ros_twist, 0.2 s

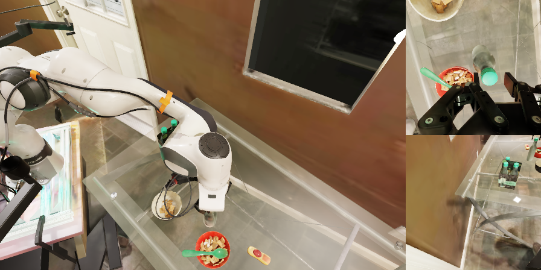R 587 -448 167, 1 0 -100, 93 37 1, 44. Camera 448 -731 949, 21 58 -79, 94 -33 1

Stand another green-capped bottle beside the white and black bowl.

twist: {linear: {x: 0.000, y: 0.115, z: 0.147}, angular: {x: 0.00, y: 0.00, z: 0.00}}
gripper: {position: 0.044}
